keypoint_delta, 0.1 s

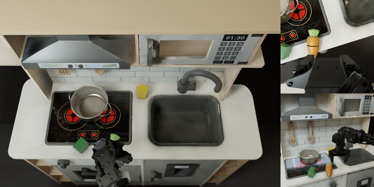R -81 771 214, 10 96 27, 95 -1 -31, 50. Camera 869, -2 89 46, 100 2 0

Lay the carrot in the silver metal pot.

R484510511501499507500500504
